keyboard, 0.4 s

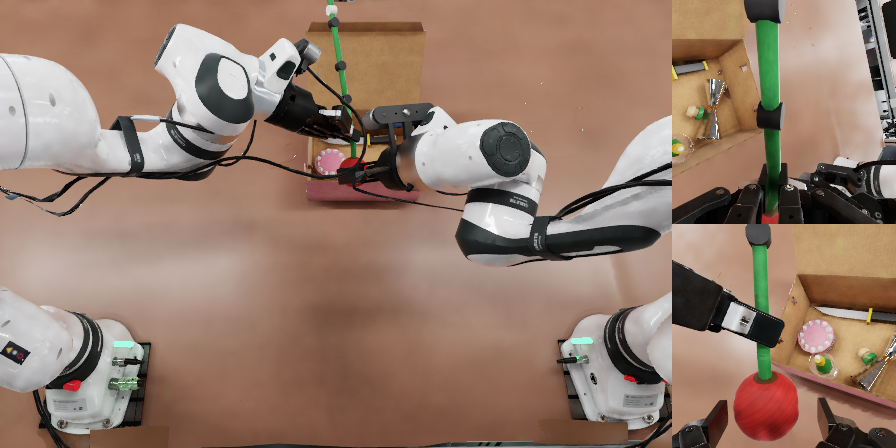R 32 787 418, -49 80 36, 86 37 35, 78. L 20 749 474, 76 64 -1, 62 -73 -28, 12. Camera 1020, -1 93 37, 100 1 0

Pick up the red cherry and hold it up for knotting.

R> a1 L> x11
